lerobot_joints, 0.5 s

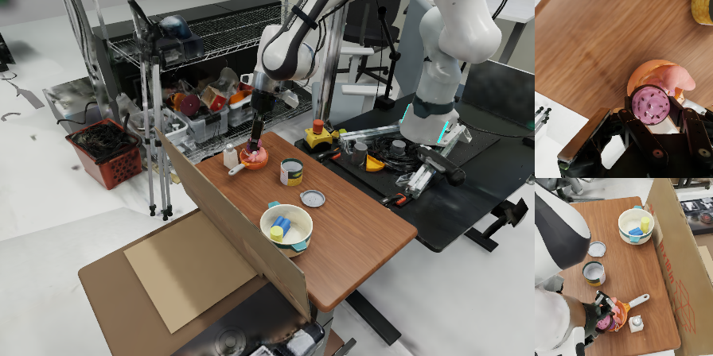R joints -20 24 -3 -128 53 161 -35, 541 -226 53, 34 13 -93, 55 78 31, 51. Camera 984 508 655, -42 -63 -66, -83 56 0
{"j1.pos": -19.5, "j2.pos": 24.2, "j3.pos": -3.5, "j4.pos": -128.1, "j5.pos": 53.3, "j6.pos": 160.9, "j7.pos": -34.5, "grip.pos": 57}

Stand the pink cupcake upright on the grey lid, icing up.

{"j1.pos": -19.4, "j2.pos": 23.6, "j3.pos": -3.5, "j4.pos": -128.7, "j5.pos": 53.1, "j6.pos": 160.9, "j7.pos": -34.3, "grip.pos": 12}
